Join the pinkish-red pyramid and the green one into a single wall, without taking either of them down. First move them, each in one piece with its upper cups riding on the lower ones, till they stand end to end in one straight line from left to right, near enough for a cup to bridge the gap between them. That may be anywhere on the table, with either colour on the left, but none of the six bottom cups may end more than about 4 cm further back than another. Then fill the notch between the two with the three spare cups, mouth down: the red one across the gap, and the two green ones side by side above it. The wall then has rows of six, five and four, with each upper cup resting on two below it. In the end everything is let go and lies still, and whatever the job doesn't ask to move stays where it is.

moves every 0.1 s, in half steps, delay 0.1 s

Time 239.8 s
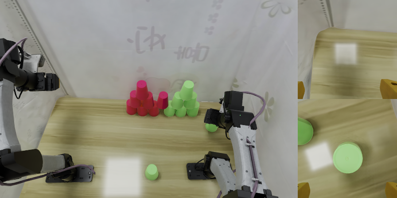C558 R577686339513590542595501469075 L398641357499587548600499504074

hold
hold
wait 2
R502514509
R504530517
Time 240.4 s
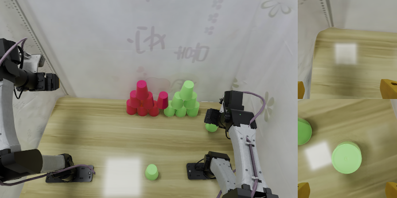C558 R577686340514590542595501468075 L398641357499587548600499504074

R504552517497500500495
R503568510491498502495
R504568507490498500495
R502562506491498502495
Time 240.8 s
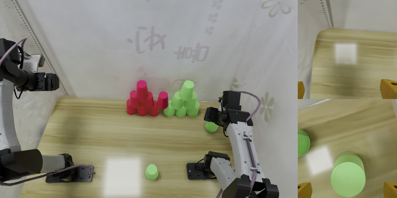C558 R579692345514589544594501467070 L398641357499587548600499504074

R500540500493498501495
R498526491493496501495
R497516490496496501495
R496514493496496501495
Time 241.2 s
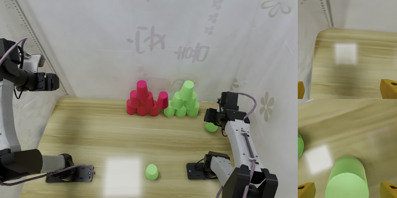C558 R579697346515589543594501466063 L398641357499587548600499504074

R495514491496496501495
R494512492496496501495
R495510494497496500495
R496506498498496501495
